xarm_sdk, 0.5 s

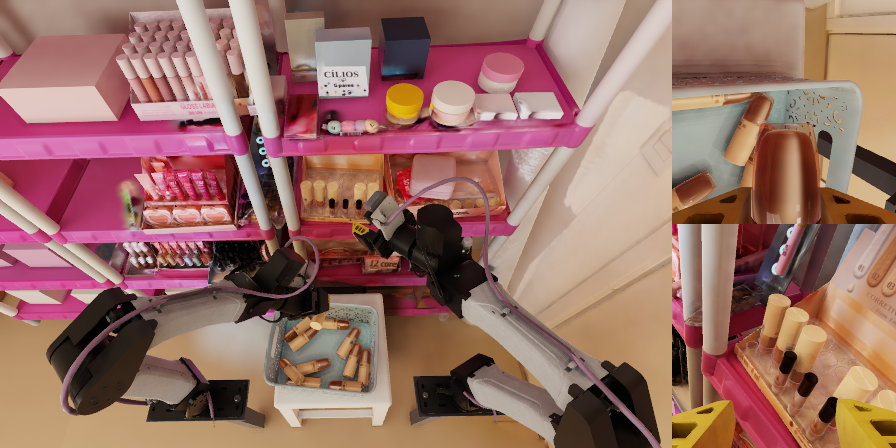R 307 -81 142, 71 66 -25, 71 -65 27, 45. L 188 23 -63, 10 -60 -79, 0 -79 61, 26. Camera -101 -27 742, 55 1 -84, -1 -100 -2
right.set_servo_cartesian([307.0, -81.5, 141.9, 133.0, -68.5, 92.3])
right.set_gripper_position(405)
left.set_servo_cartesian([188.4, 23.2, -62.9, 142.5, -4.7, 3.3])
left.set_gripper_position(238)

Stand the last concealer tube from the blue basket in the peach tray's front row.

right.set_servo_cartesian([209.8, -50.0, 128.5, 114.6, -46.8, 135.1])
right.set_gripper_position(414)
left.set_servo_cartesian([214.7, 33.9, 44.7, 130.2, 21.8, 21.7])
left.set_gripper_position(122)
